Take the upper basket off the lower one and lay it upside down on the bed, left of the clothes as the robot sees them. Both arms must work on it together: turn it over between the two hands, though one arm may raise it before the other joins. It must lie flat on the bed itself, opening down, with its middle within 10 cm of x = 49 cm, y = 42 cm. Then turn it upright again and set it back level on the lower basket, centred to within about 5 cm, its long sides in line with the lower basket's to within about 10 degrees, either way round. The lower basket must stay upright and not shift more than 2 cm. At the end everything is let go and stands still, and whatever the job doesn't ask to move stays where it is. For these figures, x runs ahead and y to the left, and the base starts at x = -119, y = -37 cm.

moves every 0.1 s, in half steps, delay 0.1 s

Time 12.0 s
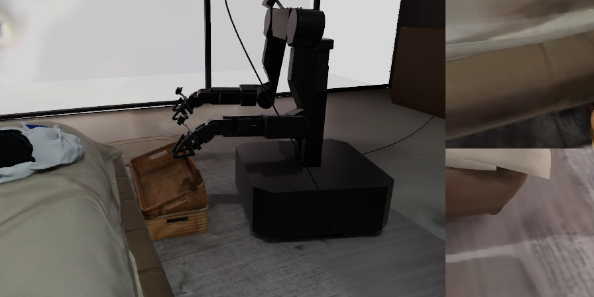C520 R436631732416554502491483598099e552607749 L454631591418554479485516598099e571607602

B518510496
B518510497
B518510497
B518510496
B518510496
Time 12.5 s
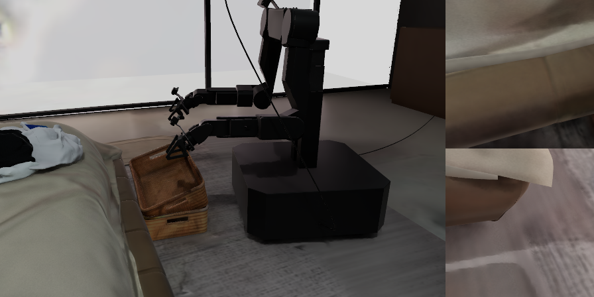C520 R431631730416554503492483598099e547607746 L448631589418554480486516598099e565607599

B518510496
B518509496
B518509497
B518509497
B518510496
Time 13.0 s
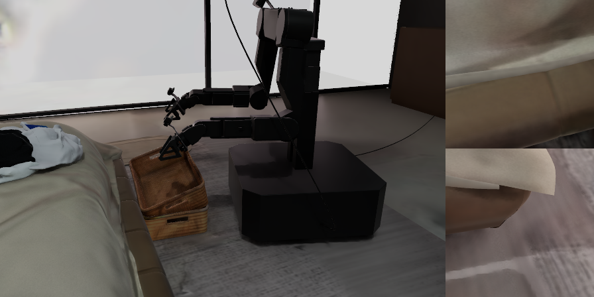C520 R427631728416554504493483598099e543607744 L442631587418554480487516598099e559607596

B518510496
B518510496
B518510496
B518510497
B514508498
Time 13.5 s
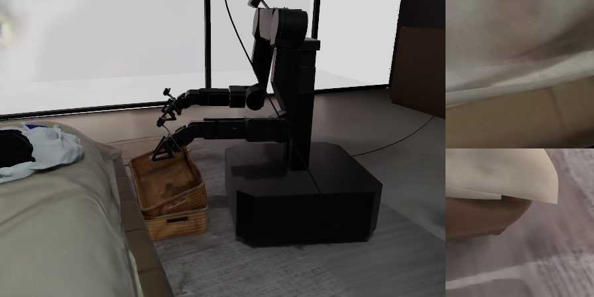C520 R422631726416554504494483598099e539607741 L436631585418554481488516598099e554607593

B509505499
B505503499
hold
hold
hold
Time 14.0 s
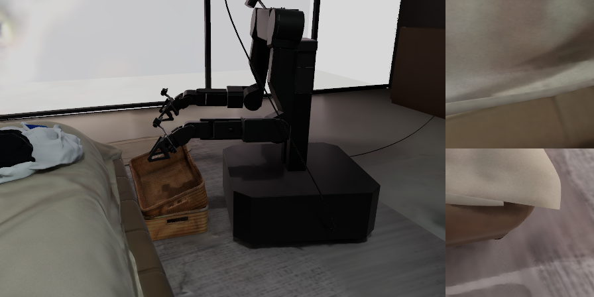C520 R421632725417556505494482598099e534606739 L434632584419555481488516598099e550607593

hold
R492512479503500486500 L507526515507498487500
R486524460505500470500 L513550529517496471500
R473520441503498468494 L514564540521496468494
R474522431503496468494 L508562539521496468494
R482532430501496464493 L509558535521496466493
R486536434501498464500 L509556535519496468500
